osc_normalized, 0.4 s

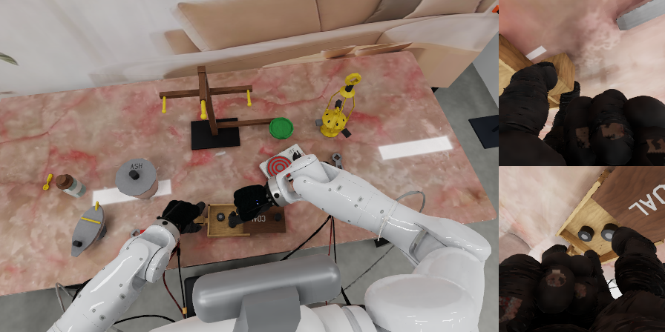R 304 -45 69, -17 15 -97, -9 -99 -14, 31, tips 9 -125 200, 7 -169 199, 8 -122 130, 21 -121 123, 31 -118 111. L 318 88 25, -14 -50 -86, 99 -4 -14, 21, tips -4 125 187, -8 163 190, -1 122 125, 9 123 120, 18 125 100. Camera 78 -32 914, 40 -7 -91, -17 -99 0

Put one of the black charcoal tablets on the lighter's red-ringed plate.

[0.034, 0.166, -0.016, -0.041, -0.137, 0.402, 0.30, 0.000, 0.000, 0.000, 0.000, 0.000, 0.000, 0.000, 0.000, 0.000, 0.000, 0.000, 0.000, 0.000, 0.000, 0.000, 0.000, 0.000, 0.000, 0.000, 0.000, 0.000, 1.00, 0.000, 0.000, 0.000, 0.000, 0.000, 0.000, 0.000, 0.000, 0.000, 0.000, 0.000, 0.000, 0.000, 0.000, 0.000]
